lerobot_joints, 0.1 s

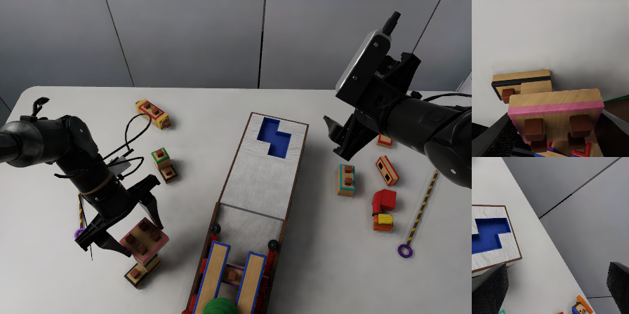R joints 25 72 -50 -23 14 -21, 362 -166 278, 82 27 -51, 56 -53 64, 82. L joints -8 102 -50 -30 63 -39, 212 181 72, -31 -38 -87, 78 -62 -1, 63. Camera -35 5 665, 58 1 -81, 1 -100 0
{"right_j1.pos": 24.6, "right_j2.pos": 72.2, "right_j3.pos": -50.0, "right_j4.pos": -23.4, "right_j5.pos": 14.3, "right_j6.pos": -21.4, "right_grip.pos": 87, "left_j1.pos": -7.9, "left_j2.pos": 101.7, "left_j3.pos": -50.1, "left_j4.pos": -30.3, "left_j5.pos": 63.4, "left_j6.pos": -39.5, "left_grip.pos": 67}

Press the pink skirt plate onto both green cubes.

{"right_j1.pos": 24.6, "right_j2.pos": 72.2, "right_j3.pos": -50.0, "right_j4.pos": -23.4, "right_j5.pos": 14.3, "right_j6.pos": -21.4, "right_grip.pos": 87, "left_j1.pos": -8.7, "left_j2.pos": 102.1, "left_j3.pos": -50.6, "left_j4.pos": -31.5, "left_j5.pos": 62.8, "left_j6.pos": -39.7, "left_grip.pos": 53}
